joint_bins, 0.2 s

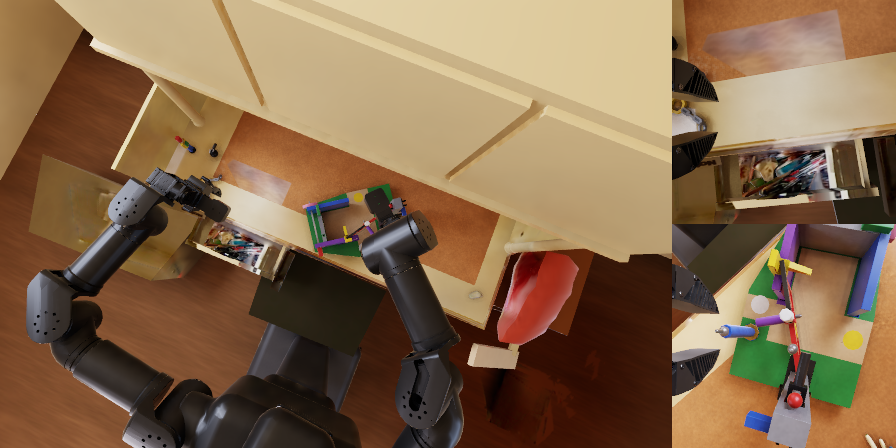R joints -121 -1 122 -57 -99 81 32, 520 -68 189, 0 0 -100, 75 -66 0, 33. L joints -118 79 -120 -96 3 5 -77, 451 464 128, 9 -2 -100, -98 17 -9, 28. Camera 413 46 1126, 11 4 -99, 38 -93 0

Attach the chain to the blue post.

128 128 128 128 128 128 128 91 129 129 126 135 119 110 132 75
